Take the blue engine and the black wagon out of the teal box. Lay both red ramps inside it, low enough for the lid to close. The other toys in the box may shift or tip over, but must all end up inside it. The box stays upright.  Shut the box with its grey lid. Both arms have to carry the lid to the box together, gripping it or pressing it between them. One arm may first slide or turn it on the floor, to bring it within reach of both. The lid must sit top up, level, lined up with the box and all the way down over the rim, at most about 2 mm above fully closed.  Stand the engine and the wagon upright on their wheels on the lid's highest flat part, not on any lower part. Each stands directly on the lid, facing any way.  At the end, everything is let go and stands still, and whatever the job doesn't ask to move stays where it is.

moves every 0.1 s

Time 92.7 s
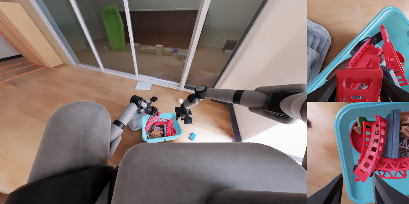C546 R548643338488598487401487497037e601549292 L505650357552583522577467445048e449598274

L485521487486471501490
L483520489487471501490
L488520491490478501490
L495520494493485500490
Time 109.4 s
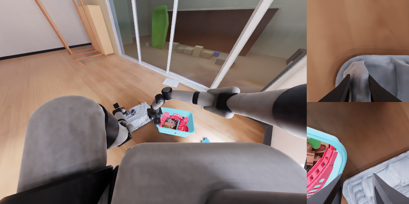C546 R501642339496599488402494484036e572558306 L422677380480581555583484553020e465590291

hold
hold
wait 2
L500499499500503500490
L500499498501506500490
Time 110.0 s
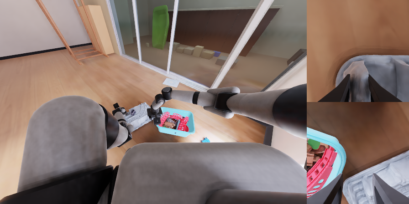C546 R501642340496599488401494484036e572558306 L422677380481581555584484551020e465591291

L500500496501509500490
L499500496500510500490
L499500495500510500490
L499500495500510500490
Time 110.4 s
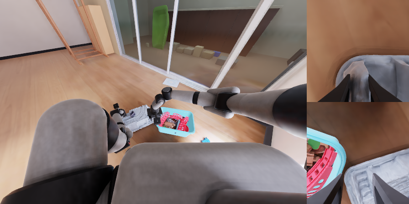C546 R501642340496599488401494484036e572558306 L422677379488581557590484541020e464594287

R495503496 L500500495500510500490
R489506493499500499500 L501500495500510500490
R482509490499501498500 L501500495500510500490
R479513485498501497500 L502500496500511500490
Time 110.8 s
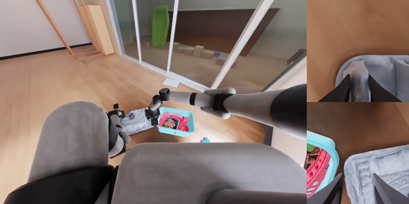C546 R497644338497599487401495485036e568559306 L423677377497581559595484527020e460597282

R479514484498501497500 L502500495500511500490
R479513486498502497500 L503500495500510500490
R483515488498501498500 L504500494500510500490
R486518490499501498500 L505500494500510500490
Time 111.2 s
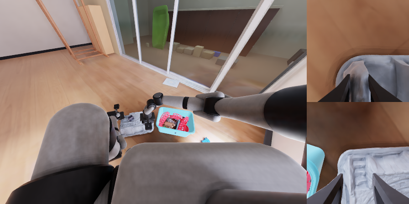C546 R489649333500599485401498487036e562564306 L424677375505581558598484513020e457598278

R492523493 L505500494500510500490
R494525494499501499500 L505500495500511500490
R496526496 L506500494500511500490
R496527496 L507501494500511500490
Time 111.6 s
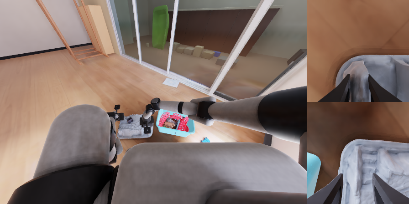C546 R489660332503599485401501488036e556568305 L425677372513581557599485500020e453599275

R496521497499500500500 L507501494500510500490
R495515497 L508501494500509499490
R494506499 L506501497500505499490
R495501499 L505501499
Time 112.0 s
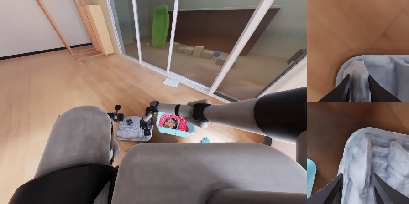C546 R488665331503599484401501488036e552570304 L426677371517582555598485492020e451599273

R497500500 L504501500
R498501500 L504501500
R498501499 L504500500
R498500499 L504500500
